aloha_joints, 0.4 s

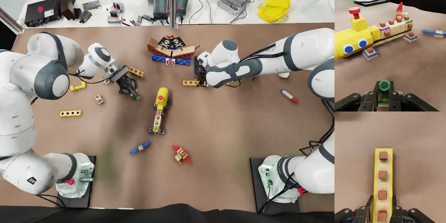R joints 11 38 22 -115 -1 158 -61, 509 -153 18, 0 26 -97, 100 -3 -1, 31. L joints -25 43 12 -107 -55 100 156, 417 234 37, -59 -60 -54, -71 70 0, 18. Camera 10 0 946, 31 4 -95, 1 -100 -4
[-0.437, 0.751, 0.204, -1.864, -0.961, 1.740, 2.725, 0.20, 0.199, 0.662, 0.390, -2.014, -0.014, 2.763, -1.058, 0.36]

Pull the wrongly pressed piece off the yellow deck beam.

[-0.435, 0.756, 0.203, -1.852, -0.960, 1.736, 2.720, 0.04, 0.186, 0.610, 0.407, -2.031, 0.000, 2.730, -1.057, 0.00]
